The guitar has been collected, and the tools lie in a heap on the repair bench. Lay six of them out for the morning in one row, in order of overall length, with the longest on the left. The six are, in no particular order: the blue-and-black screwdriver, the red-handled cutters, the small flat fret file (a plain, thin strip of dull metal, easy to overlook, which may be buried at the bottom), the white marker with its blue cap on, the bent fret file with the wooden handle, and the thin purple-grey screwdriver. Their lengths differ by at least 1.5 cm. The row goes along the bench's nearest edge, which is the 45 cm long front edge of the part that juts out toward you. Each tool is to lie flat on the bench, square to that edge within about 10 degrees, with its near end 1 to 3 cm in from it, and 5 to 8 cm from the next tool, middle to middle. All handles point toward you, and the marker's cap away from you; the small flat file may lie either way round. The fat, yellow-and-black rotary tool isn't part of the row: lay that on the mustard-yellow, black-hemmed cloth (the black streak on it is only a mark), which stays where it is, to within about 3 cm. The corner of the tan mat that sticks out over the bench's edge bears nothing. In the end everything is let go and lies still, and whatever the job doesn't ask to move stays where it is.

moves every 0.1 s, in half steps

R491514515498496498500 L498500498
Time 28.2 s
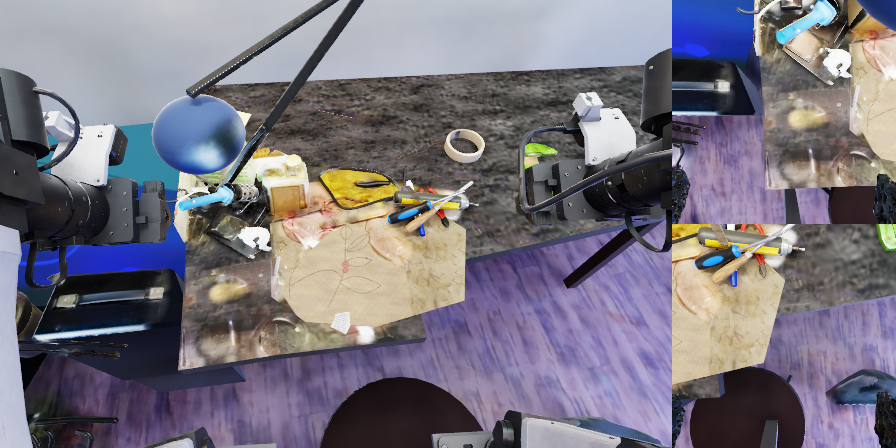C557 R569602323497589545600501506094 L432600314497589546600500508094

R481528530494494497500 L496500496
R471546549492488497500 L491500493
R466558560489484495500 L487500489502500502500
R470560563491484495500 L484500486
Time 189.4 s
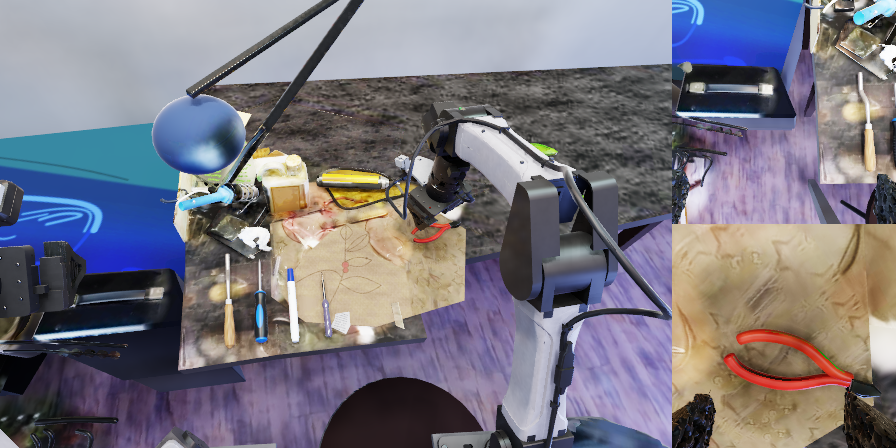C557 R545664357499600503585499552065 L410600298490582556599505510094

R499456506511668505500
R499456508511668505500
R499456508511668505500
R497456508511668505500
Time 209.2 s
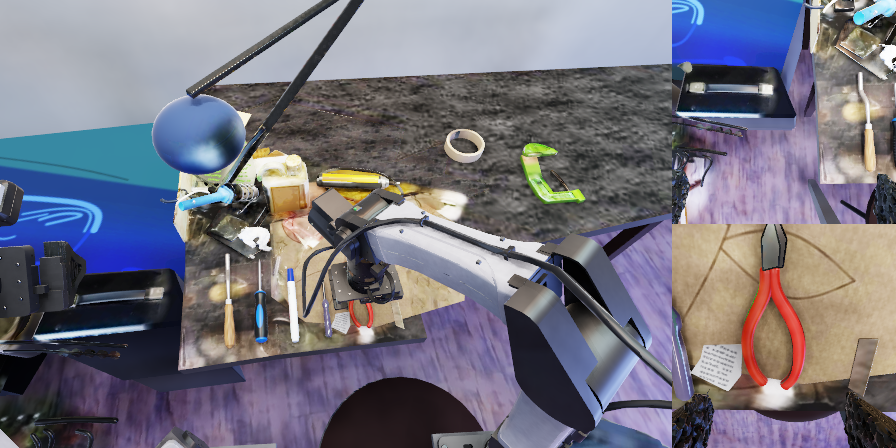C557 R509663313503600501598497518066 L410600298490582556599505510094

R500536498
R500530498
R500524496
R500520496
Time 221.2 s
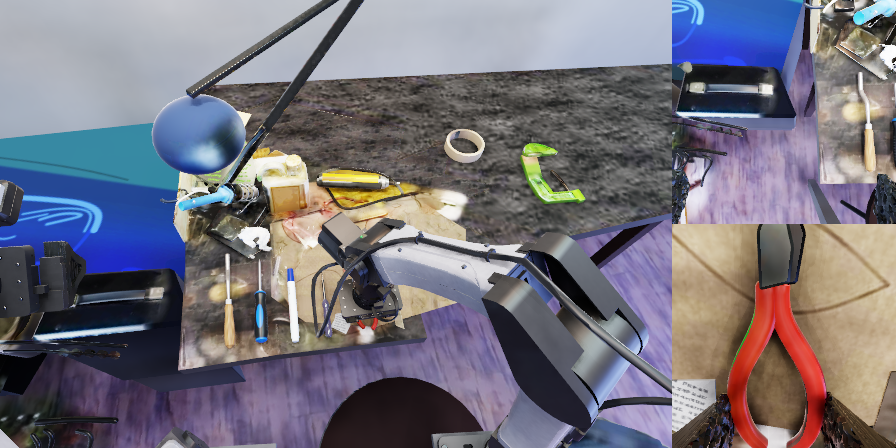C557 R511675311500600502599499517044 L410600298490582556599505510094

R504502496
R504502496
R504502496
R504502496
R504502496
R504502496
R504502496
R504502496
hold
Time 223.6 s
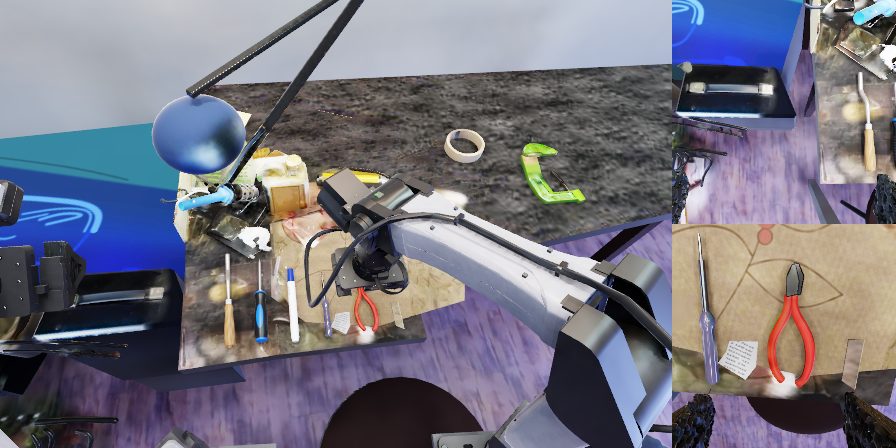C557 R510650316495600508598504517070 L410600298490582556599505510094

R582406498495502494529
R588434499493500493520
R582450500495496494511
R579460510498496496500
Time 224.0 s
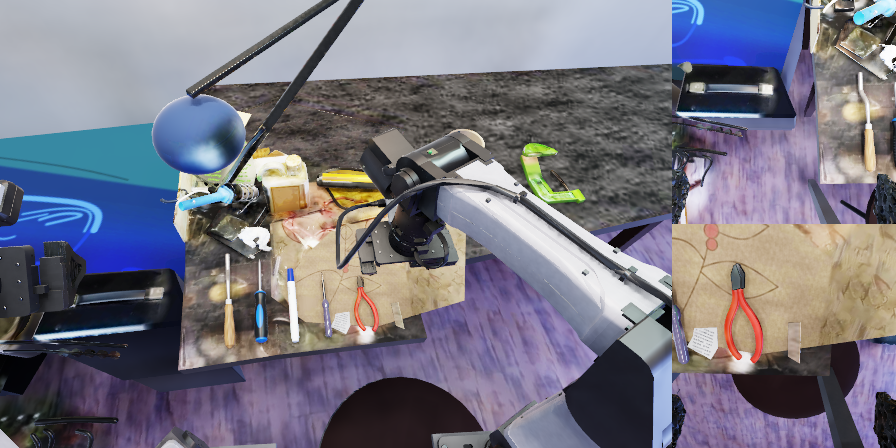C557 R523640319498600506599502513094 L410600298490582556599505510094

R578462516
R574464521504494500500
R572472521502494500500
R564478520500494498500
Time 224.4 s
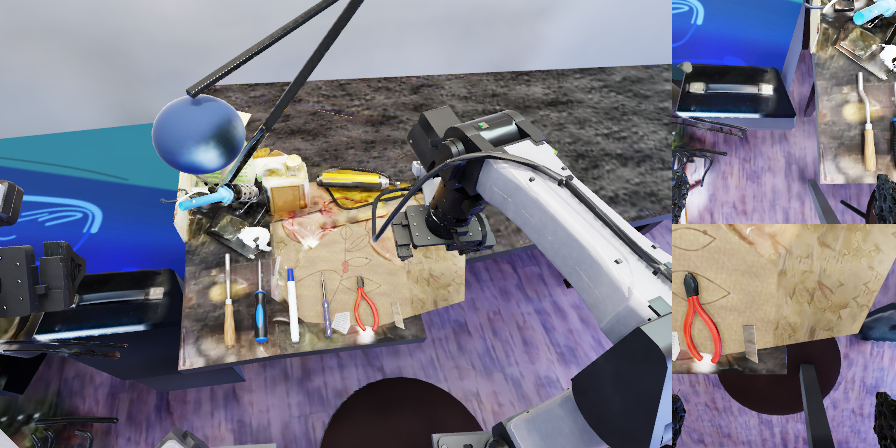C557 R537636323499600505599501512094 L410600298490582556599505510094

R554484519498494498500
R533492513498494498500
R527504509496494498500
R525514508494494499500
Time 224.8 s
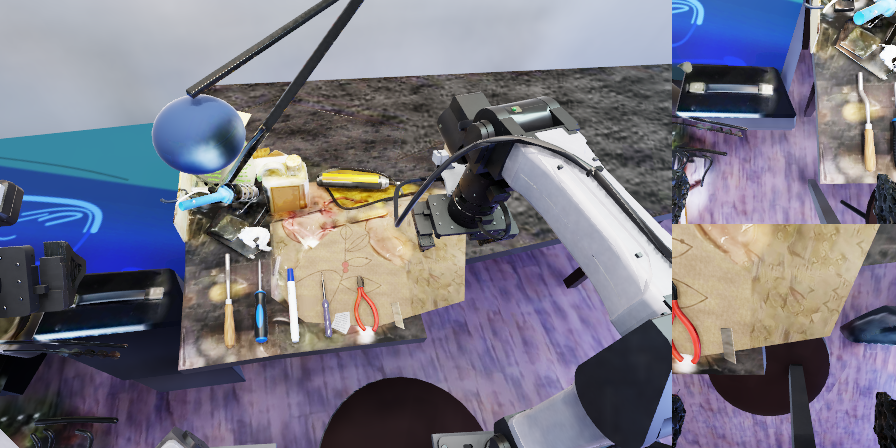C557 R543634326499600506599500513094 L410600298490582556599505510094

R525514511494496499500
R523512512494498499500
R515510511494496499500
R515510507
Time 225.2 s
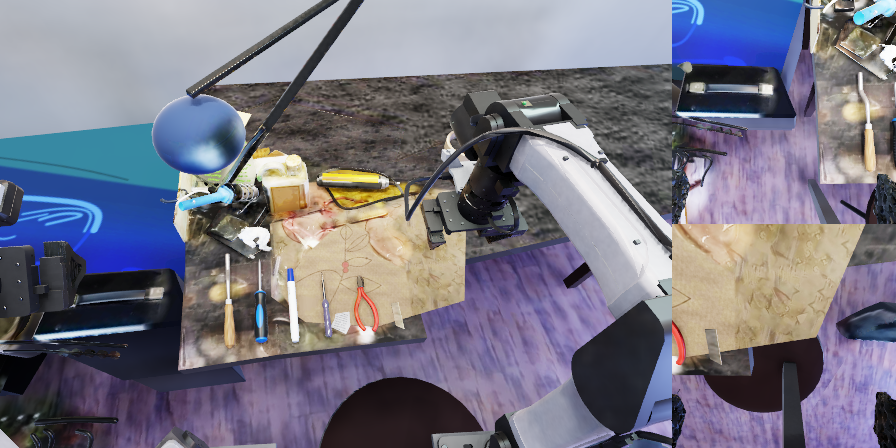C557 R547635327500600504599500513094 L410600298490582556599505510094

R515510507
R517510504
R515510505
R509510505
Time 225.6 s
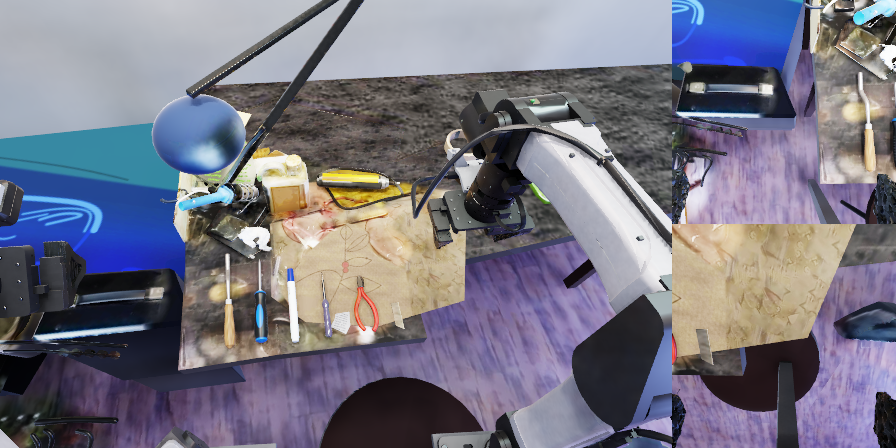C557 R550635328500600503599500514094 L410600298490582556599505510094

R502510504
R498510502
R498508502
R498508502
R498508502
R498508502
R498508502
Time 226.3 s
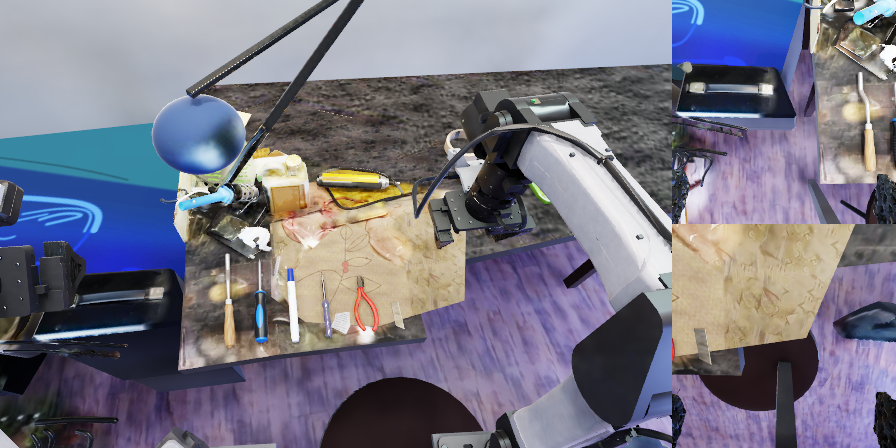C557 R550635328500600503599500514094 L410600298490582556599505510094

R498508502
R498506502
hold
hold
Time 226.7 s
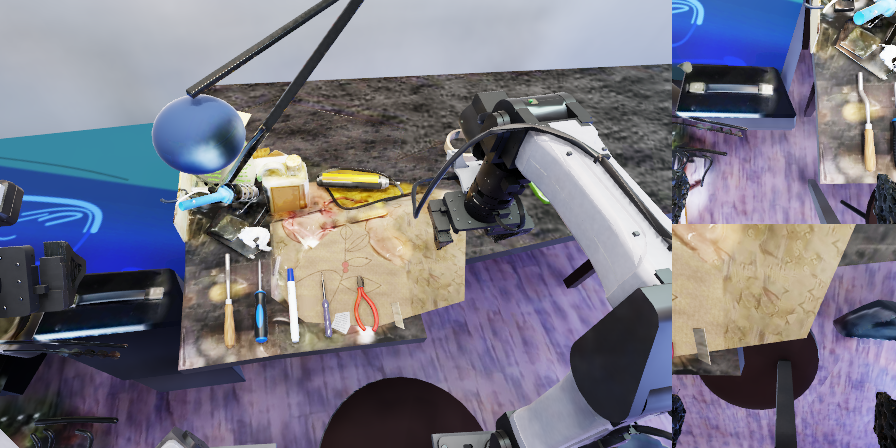C557 R550636328500600502599500514094 L410600298490582556599505510094

hold
hold
hold
hold
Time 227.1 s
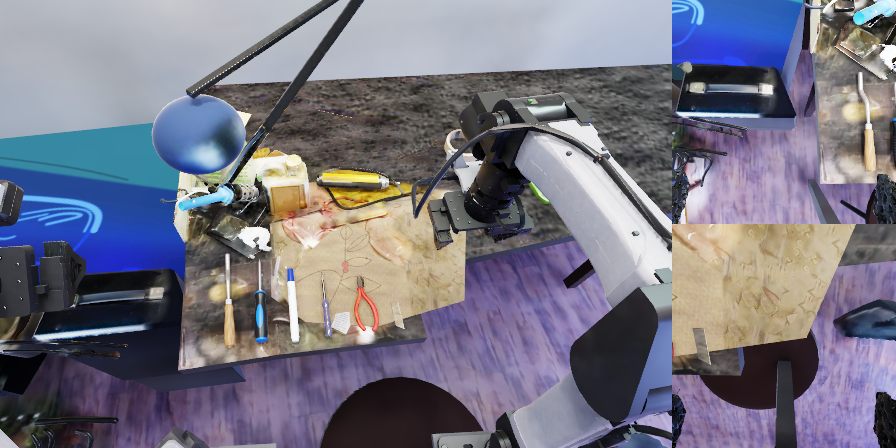C557 R550636328500600502599500514094 L410600298490582556599505510094

hold
hold
hold
hold
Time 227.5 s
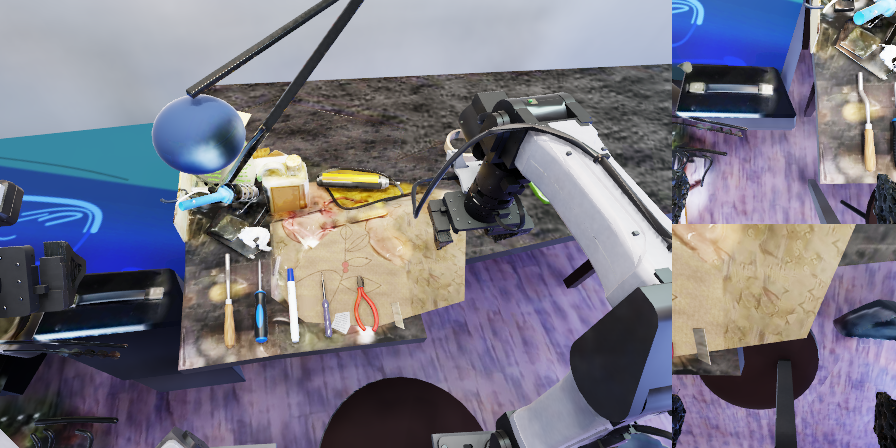C557 R550636328500600502599500514094 L410600298490582556599505510094

hold
hold
hold
hold
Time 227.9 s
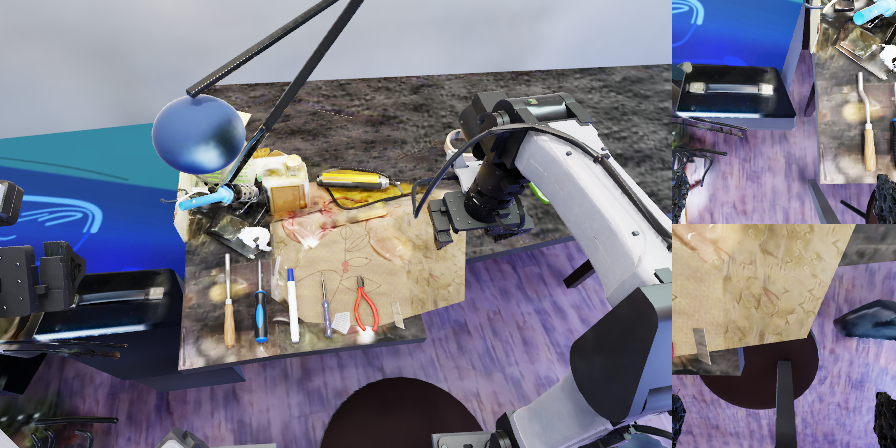C557 R550636328500600502599500514094 L410600298490582556599505510094

done
